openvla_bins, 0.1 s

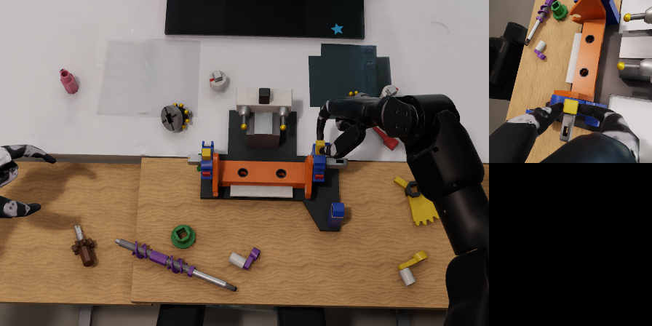R 120 -25 1071, -50 65 57, -16 -71 68, 13, tips 10 95 161, 10 135 175, -5 101 117, -19 108 113, -38 117 111. L -296 33 984, 81 33 48, 26 -94 21, 60, tips 9 93 160, 11 171 162, 26 112 111, 34 109 111, 57 108 108. Camera 1117, 0 -35 -94

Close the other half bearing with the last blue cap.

129 129 129 138 129 130 0 128 128 128 128 128 128 128 128 128 128 128 128 128 128 128 128 128 128 128 128 128 255 128 128 128 128 128 128 128 128 128 128 128 128 128 128 128
